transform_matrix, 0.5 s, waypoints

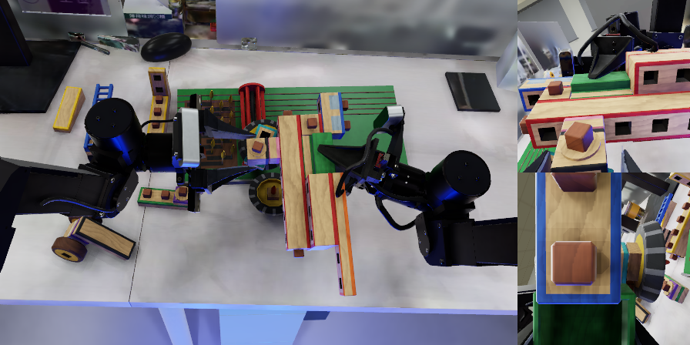R 392 -85 180, 25 96 9, 37 -1 -93, 52. L 385 24 184, 8 -100 6, -91 -9 -41, 44. Camera -10 8 700, 57 0 -82, 7 -100 5
right matrix: 0.894 0.371 0.252 0.392 -0.268 -0.008 0.963 -0.085 0.359 -0.929 0.092 0.180; gripper: 0.052
left matrix: -0.415 -0.907 0.077 0.385 0.022 -0.094 -0.995 0.024 0.910 -0.411 0.059 0.184; gripper: 0.044

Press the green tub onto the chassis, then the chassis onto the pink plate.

right matrix: 0.872 0.386 0.302 0.400 -0.308 -0.050 0.950 -0.093 0.382 -0.921 0.076 0.186; gripper: 0.011
left matrix: -0.139 -0.967 0.214 0.405 -0.027 -0.212 -0.977 0.048 0.990 -0.142 0.003 0.183; gripper: 0.034
